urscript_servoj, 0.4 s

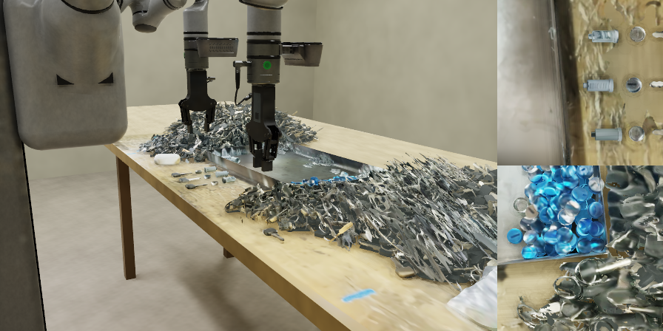R joints 44 69 -113 -110 -100 -100 240, 266 -235 96, -1 -1 -100, -2 -100 1, 26. L joints -65 -86 117 98 103 104 -166, 290 120 106, 1 0 -100, -100 2 -1, 36. Camera -143 -946 298, 46 85 -25, 88 -47 0
servoj([0.7753, 1.1993, -1.9782, -1.9219, -1.7374, -1.7512, 4.1892]) # right
rq_move(155) # right
servoj([-1.1335, -1.5033, 2.0493, 1.7030, 1.7981, 1.8217, -2.9003]) # left
rq_move(113) # left

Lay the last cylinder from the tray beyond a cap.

halt
